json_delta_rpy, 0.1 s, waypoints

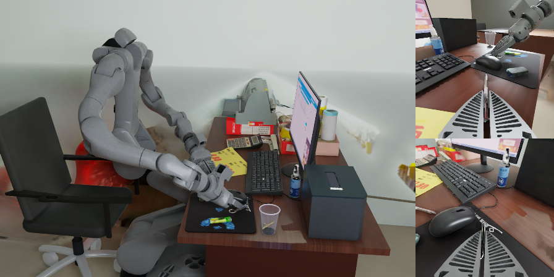R 505 -340 22, 48 59 -64, 77 -64 -1, 4. L 389 -111 17, 52 -73 -44, -81 -58 0, 9. Camera 548 -1760 810, -11 93 -34, 99 11 0

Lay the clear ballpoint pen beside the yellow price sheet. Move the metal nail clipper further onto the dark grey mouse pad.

{"right": {"position": {"x": -0.3, "y": 0.2, "z": 0.4}, "grip": 0.00}, "left": {"position": {"x": -0.4, "y": -1.9, "z": 1.9}, "rotation": {"roll": -0.2, "pitch": -0.3, "yaw": -0.3}, "grip": 0.03}}
